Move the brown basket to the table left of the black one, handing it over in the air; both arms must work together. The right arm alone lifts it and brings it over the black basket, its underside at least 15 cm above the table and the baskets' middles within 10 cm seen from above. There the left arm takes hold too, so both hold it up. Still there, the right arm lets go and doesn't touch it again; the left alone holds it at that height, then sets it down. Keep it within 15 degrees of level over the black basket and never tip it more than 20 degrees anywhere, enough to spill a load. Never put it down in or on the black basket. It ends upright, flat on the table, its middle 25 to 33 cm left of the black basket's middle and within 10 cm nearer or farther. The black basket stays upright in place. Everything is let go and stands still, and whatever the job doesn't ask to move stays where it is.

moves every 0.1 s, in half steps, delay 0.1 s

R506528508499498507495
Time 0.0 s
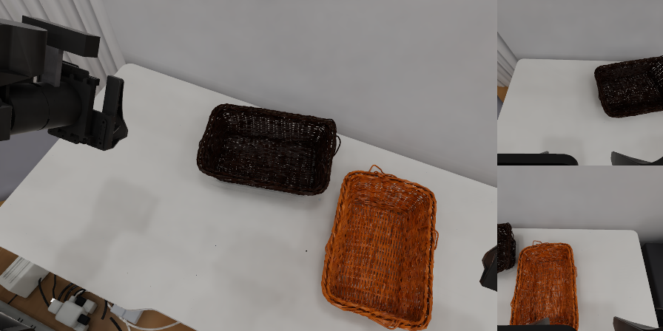C558 R586618284527567569593501463075 L444621343525570567593502463073

R511558515497496514495
R507576517495494519500
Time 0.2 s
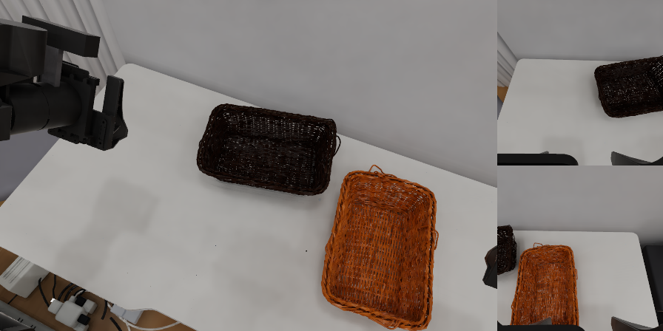C558 R586617285527564572593502463069 L444621343525570567593502463073

R505614511485492526500
R500630511483490531500
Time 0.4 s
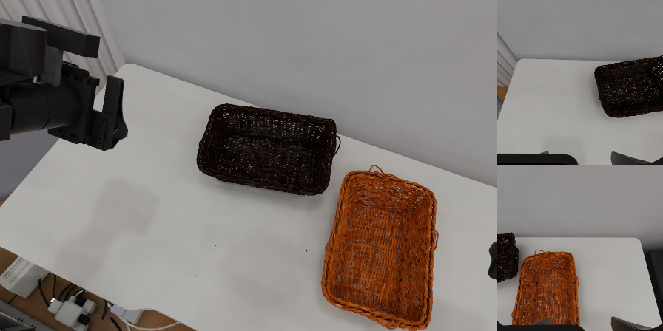C558 R588619288525563573593505464070 L444621343525570567593502463073

R499634513484490533500
R493610505483490527500
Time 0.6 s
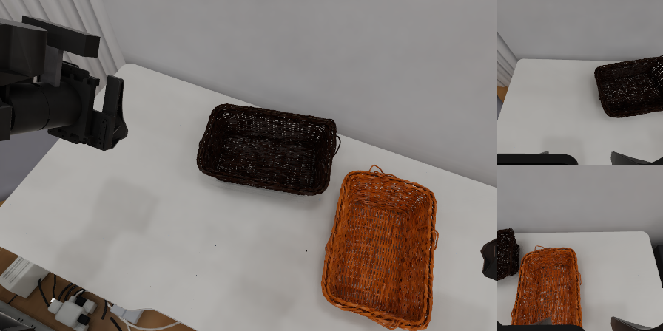C558 R590626290520566573593510465070 L444621343525570567593502463073

R491608504486490528491
R493608509488490527491
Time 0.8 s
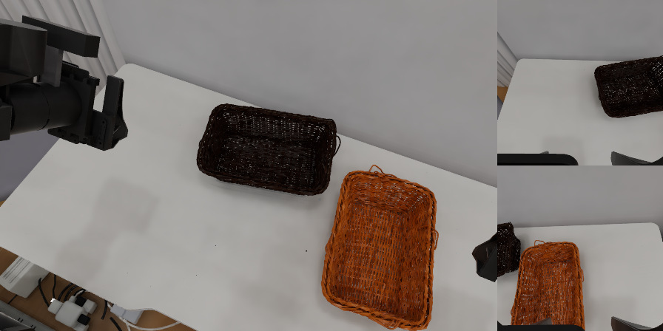C558 R590632291515568572593515467066 L444621343525570567593502463073

R498624510487490532500
R490612498484492529500
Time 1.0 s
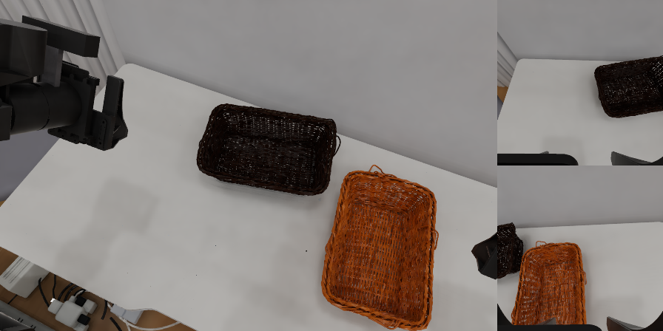C558 R592637294511568573593519468061 L444621343525570567593502463073

R488612497484492529495
R489608505489490529500
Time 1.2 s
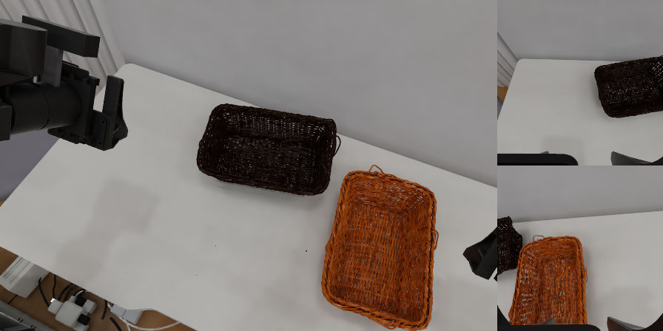C558 R592644295506570571592524469059 L444621343525570567593502463073

R490618507487490530500
R485606496486492528500
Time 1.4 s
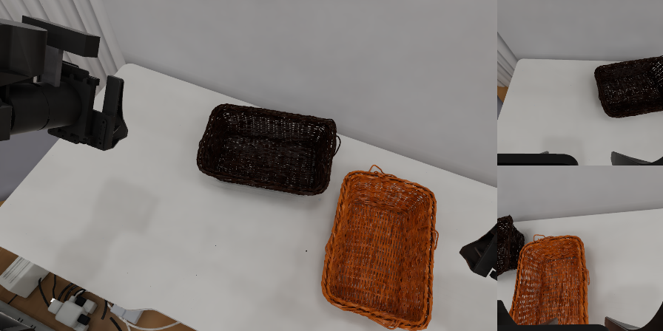C558 R593649297501570571591528471056 L444621343525570567593502463073

R483590496489494524500
R484576498492494521500
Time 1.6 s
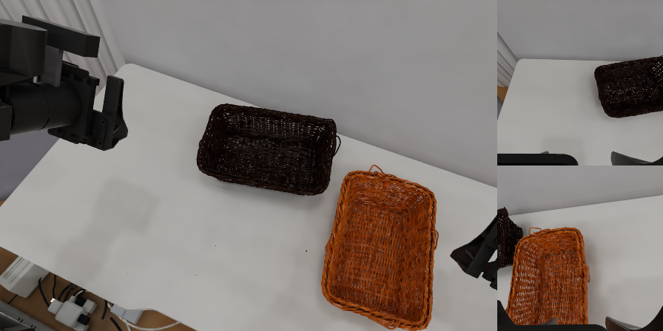C558 R593656299496572570590532472056 L444621343525570567593502463073

R485576496490494522500
R484572494489496520500
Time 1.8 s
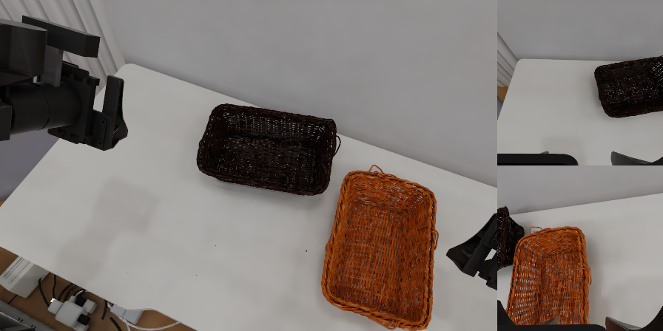C558 R592659300493572569590535473056 L444621343525570567593502463073

R489558496492496517500
R493548499493498514500
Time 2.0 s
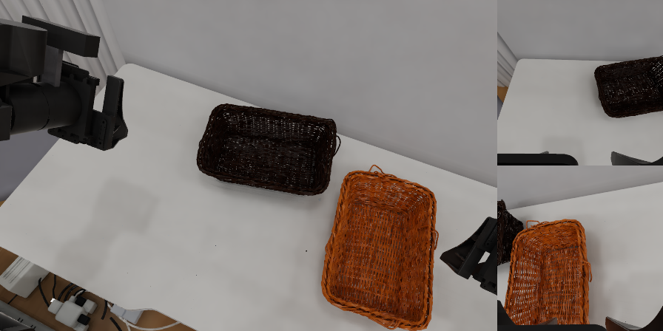C558 R592663300490572568589538473056 L444621343525570567593502463073

R493544499495498513500
R496540502496498511500
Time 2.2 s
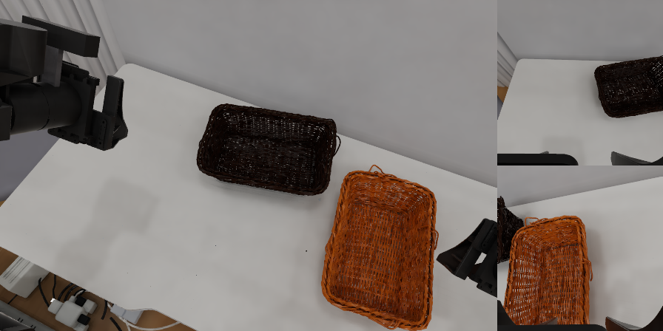C558 R591665300487573567588540474056 L444621343525569567593502463073

R496538502494500511500
R498538501494500511500
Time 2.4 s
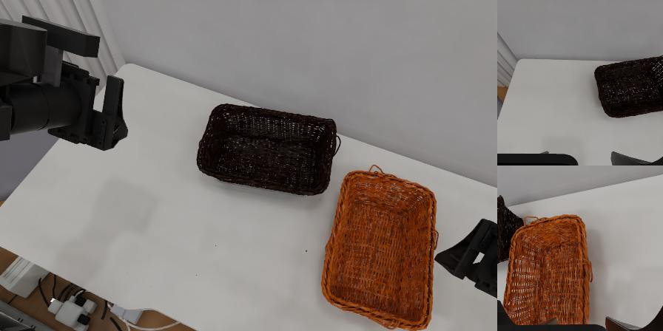C558 R591667301486572568588541474056 L444621343525569567593502463073

R497534499496500511500
R496530495495500509500
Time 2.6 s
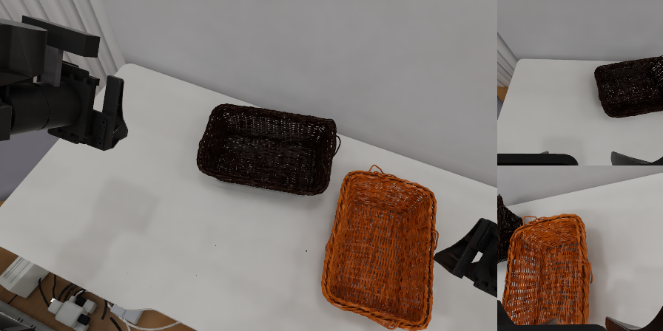C558 R591668301485572567587541475056 L444621343525569567593502463073

R497526493495500509500
R497526493495502509500
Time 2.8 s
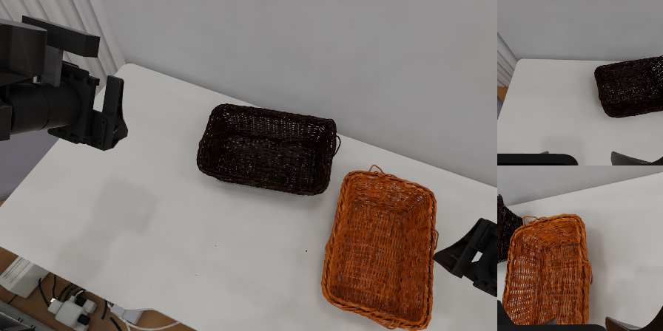C558 R591668301485572568587542475056 L444621343525569567593502463073

R497526493494502507500
R497526493494502507500
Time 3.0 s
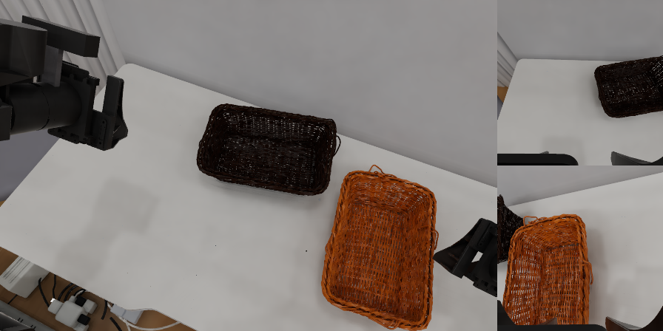C558 R591668301484572568587542475056 L444621343525569567593502463073

R497522493494502507500
R498514494
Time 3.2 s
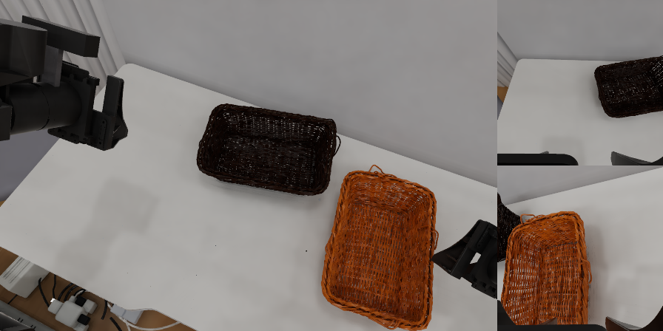C558 R591670301484573567586543474056 L444621343525569567593502463073

R498506496
hold
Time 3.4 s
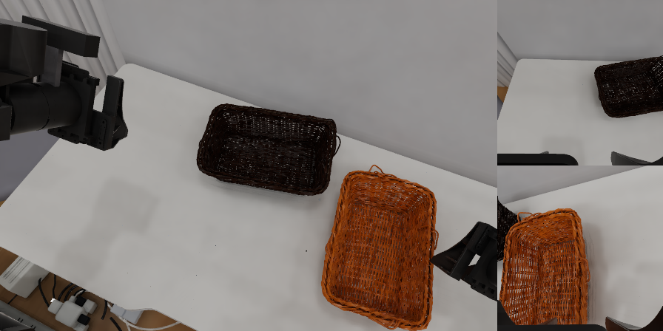C558 R591671301483573566586544473056 L444621343525569567593502463073

hold
R494526516
R488548533
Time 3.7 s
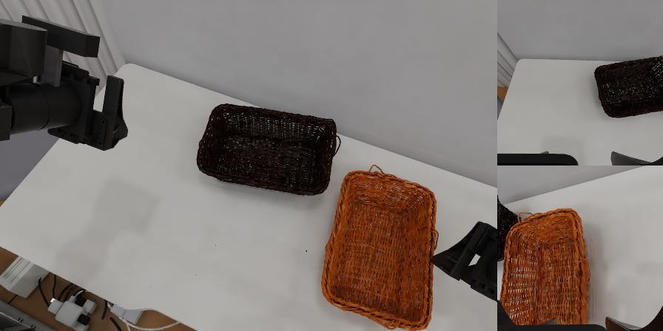C558 R591671301483573567586544473056 L444621343525569567593502463073

R484562539
R482546529
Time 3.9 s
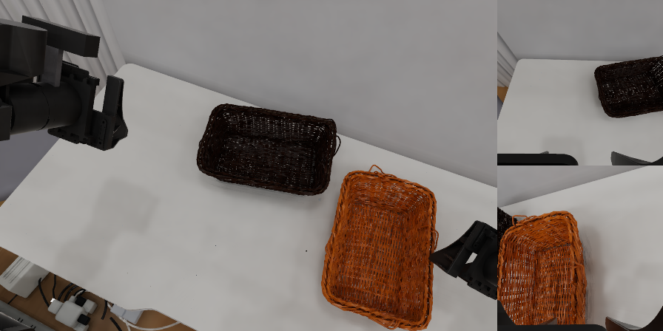C558 R591676303483572567585545473056 L444621343525569567593502463073

R487530530
R495520535
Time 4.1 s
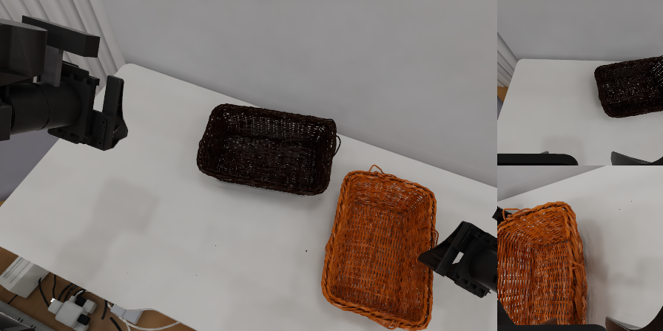C558 R589681305481573566584546473056 L444621343525569567593502463073

R498522536
R492524527
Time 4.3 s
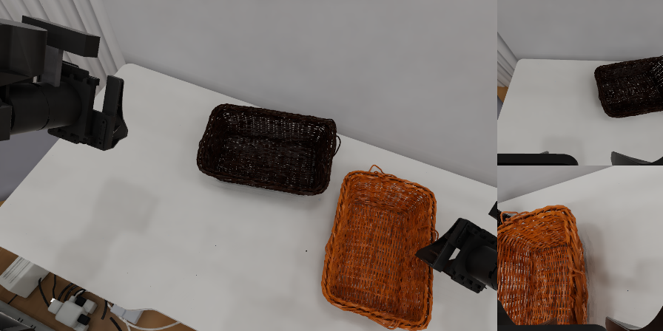C558 R589682308482572567585546473056 L444621343525569567593502463073

R492522521
R495516519
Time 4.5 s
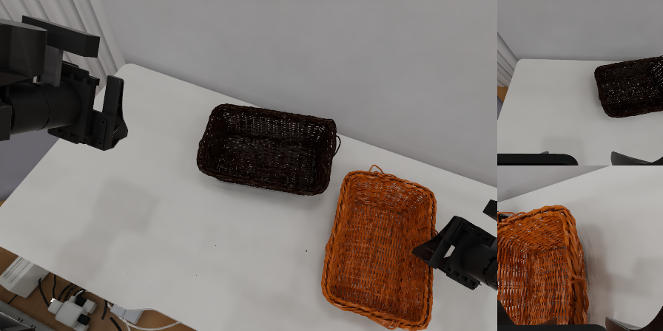C558 R589684309482573566584546473056 L444621343525569567593502463073

R498512520498498496500
R498512520
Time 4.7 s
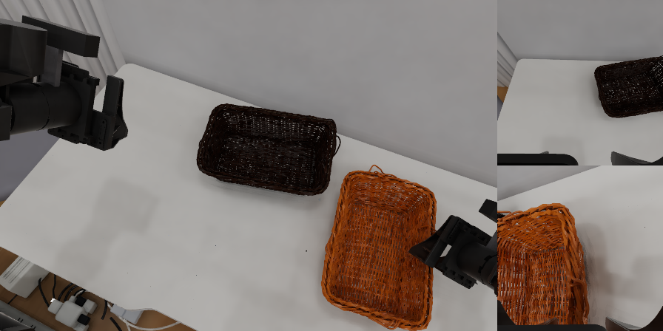C558 R588686310482573566584546472056 L444621343525569567593502463073

R495512519
R491514515
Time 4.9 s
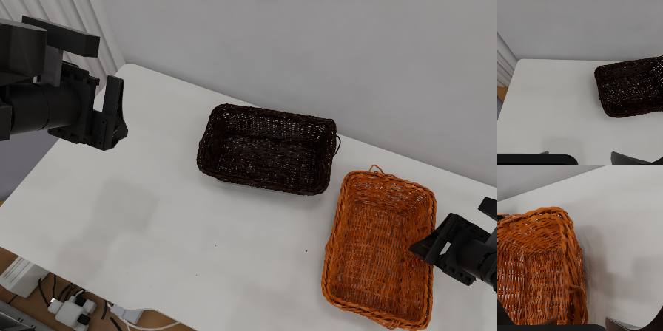C558 R589687312482573566584546473056 L444621343525569567593502463073

R492510512
R496504511
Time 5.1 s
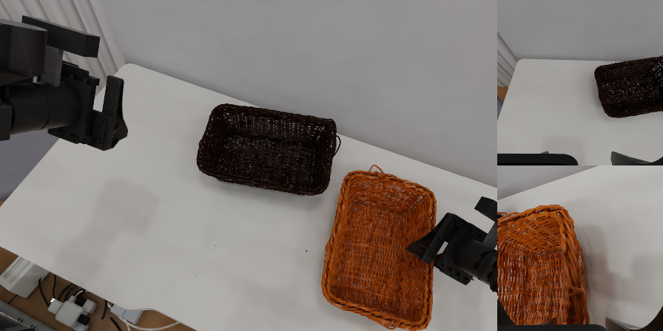C558 R588688312481573566584546473056 L444621343525569567593502463073

R500500509
R500500509
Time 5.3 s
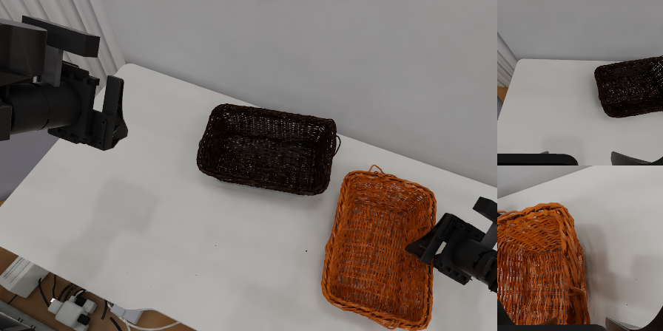C558 R588688312481573565584546473056 L444621343525569567593502463073

R500500509
R500500509
R499500507
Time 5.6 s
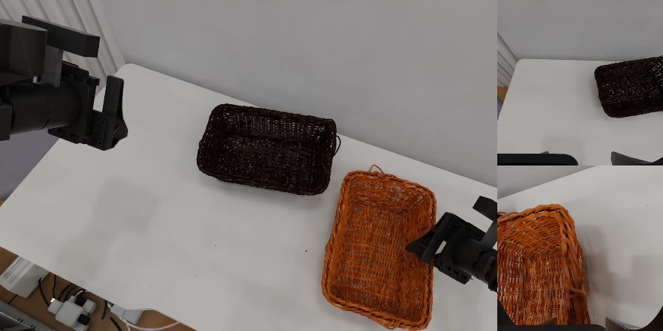C558 R588688313482573566585546473056 L444621343525569567593502463073

hold
hold
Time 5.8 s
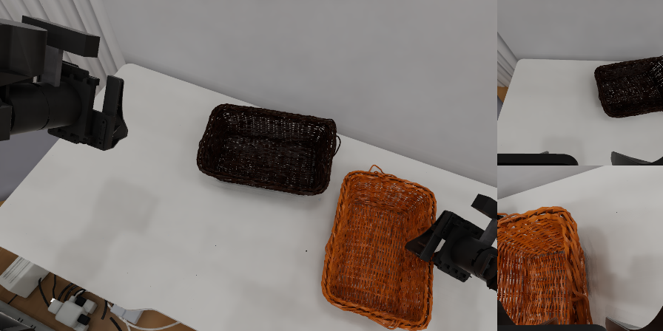C558 R588688313482573566585545473056 L444621343525569567593502463073

hold
hold
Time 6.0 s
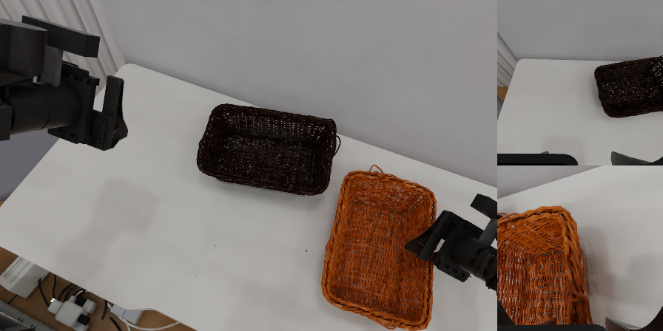C558 R588688313482574565585544473056 L444621343525569567593502463073

hold
hold
R500500500500500500460
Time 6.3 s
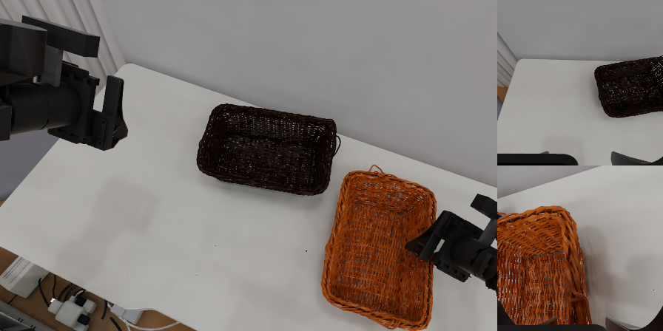C558 R588688313483574565585544473056 L444621343525569567593502463073

R500500500500500500460
R500500500500500500460
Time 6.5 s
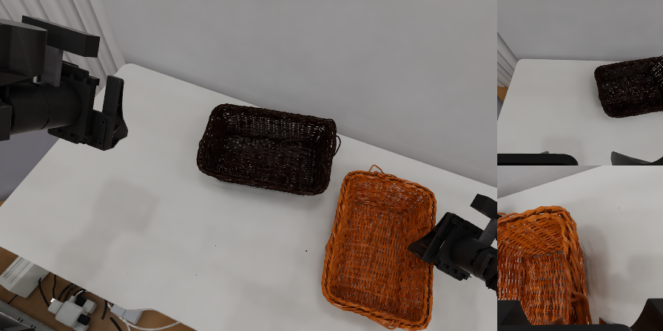C558 R588688313483574565585544473031 L444621343525569567593502463073

R500500500500500500481
R501502497500500500488
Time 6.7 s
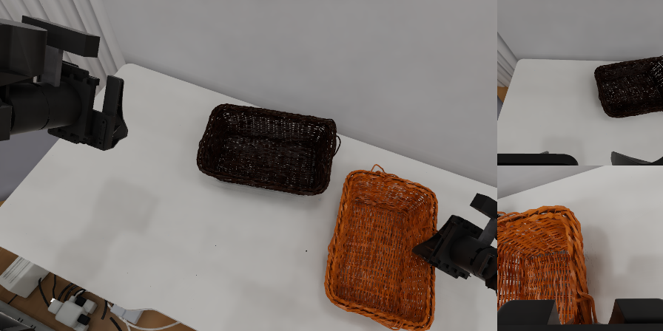C558 R588688313483574565585544473013 L444621343525569567593502463073

R501502497500500500488
R501502497500500500488
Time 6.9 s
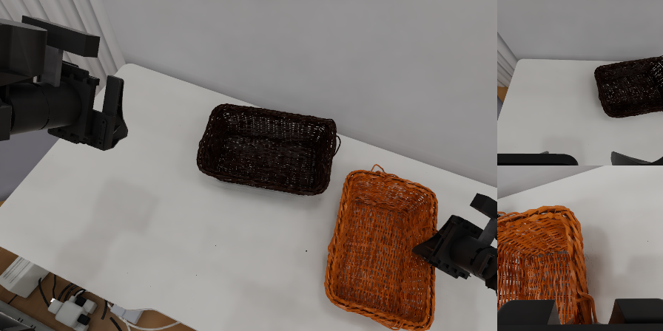C558 R588688313483574565585544473013 L444621343525569567593502463073

R499474498
R499444498
R498416501
R498388505506502498490
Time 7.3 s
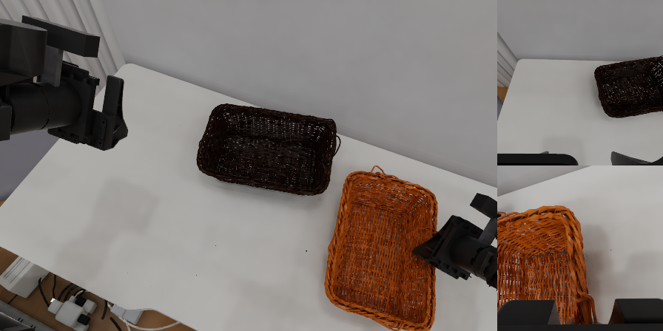C558 R587688312482576562585544471013 L444621343525569567593502463073

R502360521513502494490
R505368533519500494490
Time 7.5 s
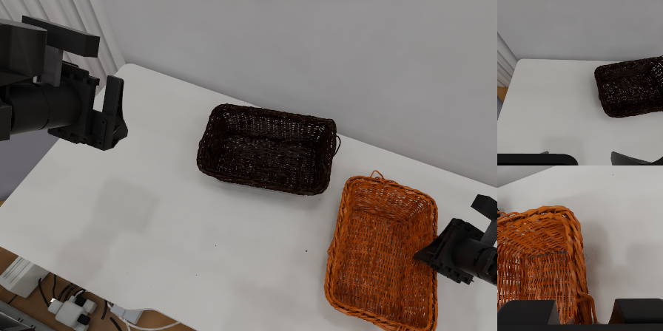C558 R587685309482579559584544468013 L444621343525569567593502463073

R494368537519502494490 L508500503497500499500
R480374530514502498490 L517500508496502495500
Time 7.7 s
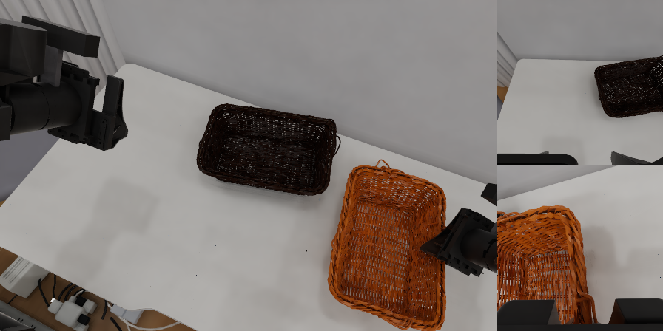C558 R588677312484577561585542469013 L444621343525569567593502463073

R470370526512504502490 L524498511493502494500
R480382528515504500490 L524506509491502495500
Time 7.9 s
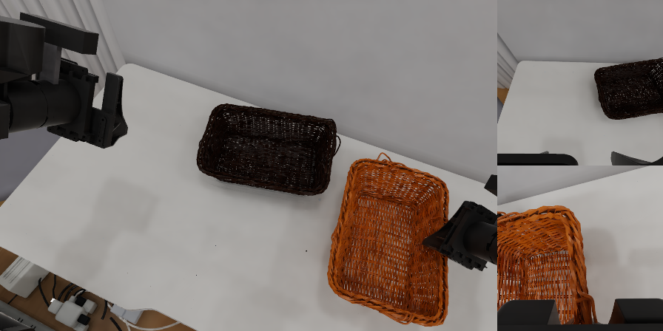C558 R586672312484578560585542468013 L445619344526568568593502463073

R475382537517504499490 L535514511486504493494
R462384538513506501490 L549516513483504490494
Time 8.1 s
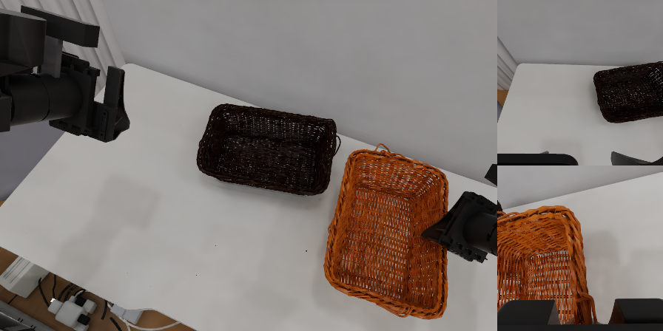C558 R584667314485577561585542468013 L446618345526568568593501463071

R447384543512506502490 L560514518479506487500
R455396537513504501490 L548514510482504488500
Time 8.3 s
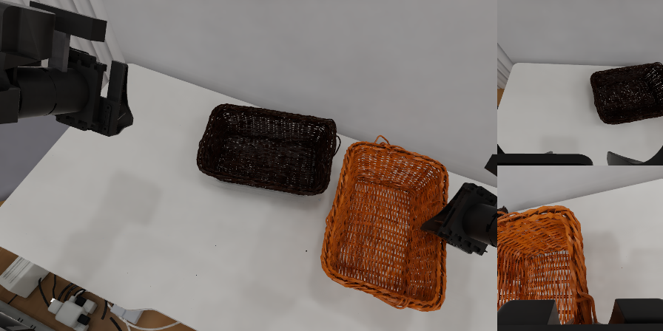C558 R582663317485578561585542467013 L449618347528570566593498462065

R454400540515506500490 L548514510482504488500
R448404542513508501490 L553514512481504486500
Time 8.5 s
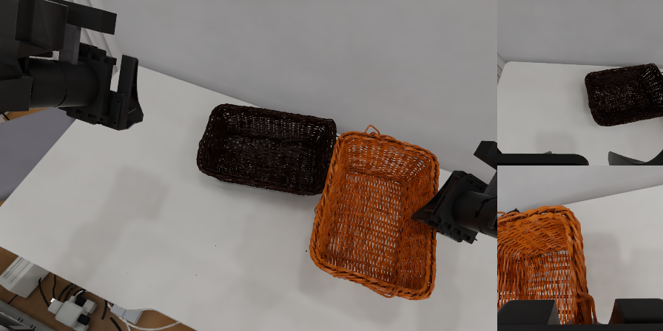C558 R578659320485578561585541468013 L451619349530571563592495462066

R438404549513508501490 L563514519480506485500
R448414540514506503490 L550518509482506488500
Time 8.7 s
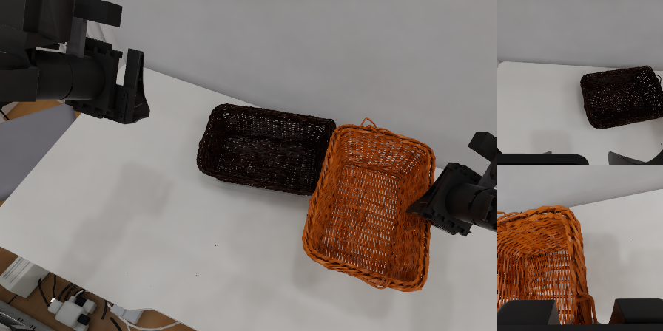C558 R574656323487578562585541467013 L455618351533572562592491461066

R446424541512508503490 L551520506480506489494
R443436540508508503490 L554518509480506489494
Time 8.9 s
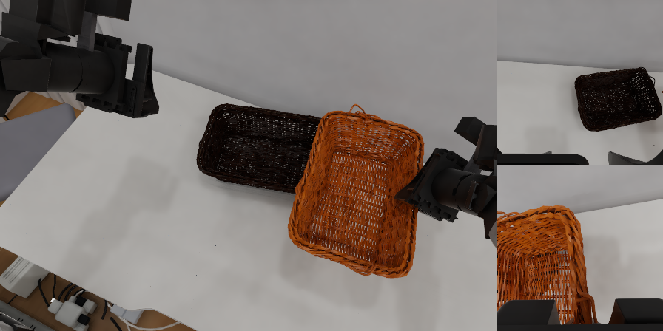C558 R569653327487576563585541468013 L458618352535573559591488460065

R436438549508510503490 L564518516479506487500
R446450541507508506490 L550522509480504489500
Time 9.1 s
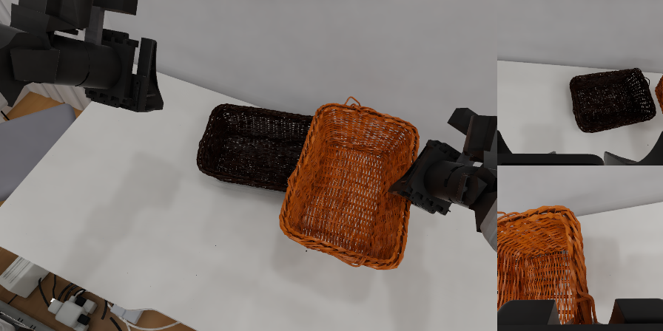C558 R565649330489576564585540467013 L461618354538573557590485459058

R442470536502508506490 L550522509480504489500
R442482536499508507490 L552522510479504487500
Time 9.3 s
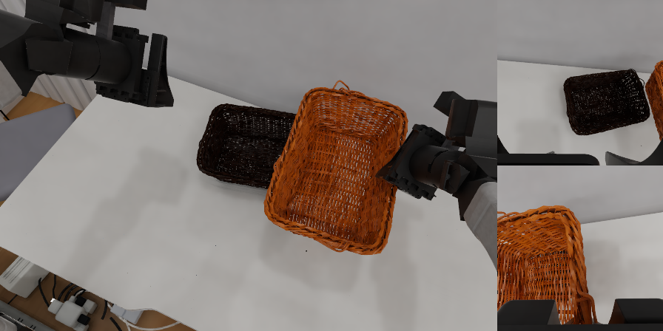C558 R559646334489574566585541468013 L464619355540574554589481459059

R437482547500510504490 L561522515478506485500
R446476536502508506490 L551526506480504489500
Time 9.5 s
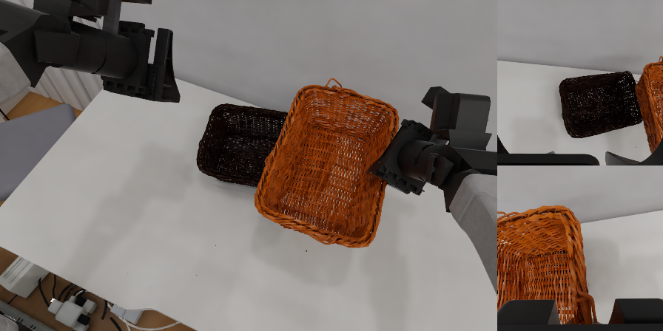C558 R556646337490575565585540466013 L467618357543574552588478459059

R442472538504508505490 L551528506480504489500
R442472542504508505490 L554530509478506490500
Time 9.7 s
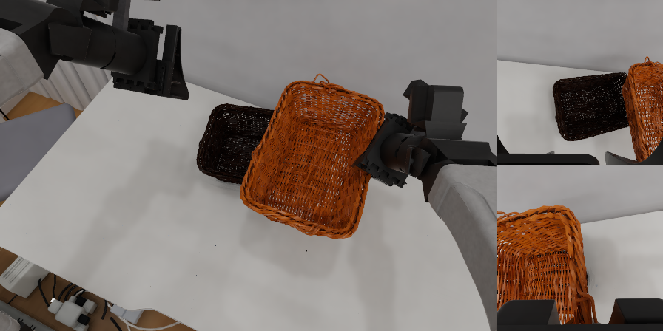C558 R550647340491576565585540465013 L470619359545574549588474459059

R439472550504510505490 L558530512477506488500
R446476536502508506490 L549532507478506490500
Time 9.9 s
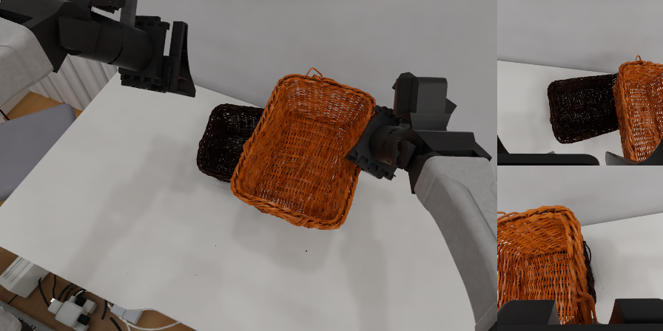C558 R546646343492575565584540464013 L473619360547574547586471459059

R453478531502506506490 L542534501481504491500
R462478527504506505490 L539532500483504492500
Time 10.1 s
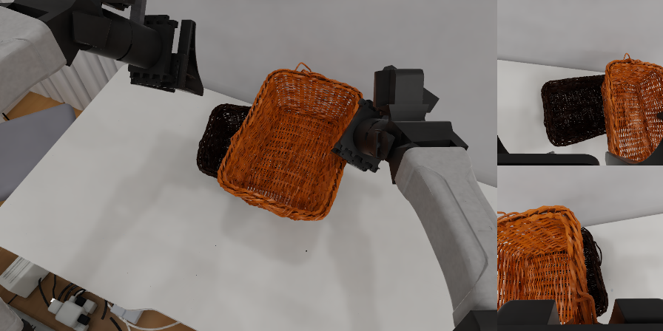C558 R541646346492576565584540464013 L476621362549575544585468459059

R467476530504506505490 L538532501483504492500
R468476522504506505490 L536532502484504494500
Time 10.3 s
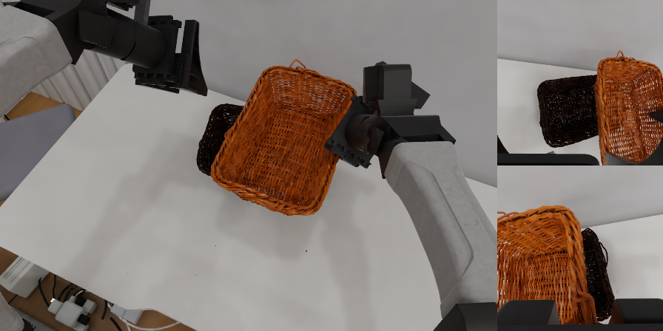C558 R539646349493576565584540463013 L478622362551575542585466459059

R469476520505504507490 L531532502484502494500
R474476516504504505490 L529530501487502495500
